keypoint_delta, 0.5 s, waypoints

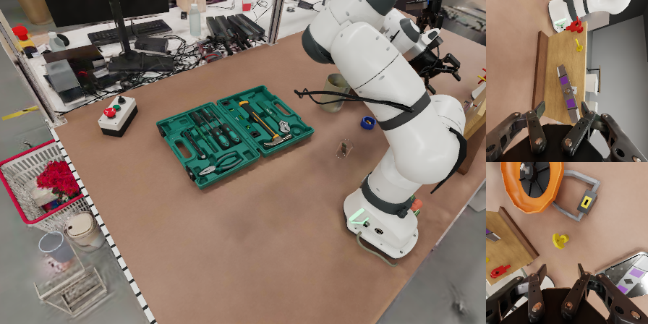R 921 562 1298, 19 91 -38, -10 40 91, 70. L 793 538 865, 79 47 -39, 38 -88 -29, 82. Camera 757, 6 76 64, 100 -8 0

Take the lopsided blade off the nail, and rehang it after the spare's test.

R589567617453547560488494566 L536556456513449532518448439
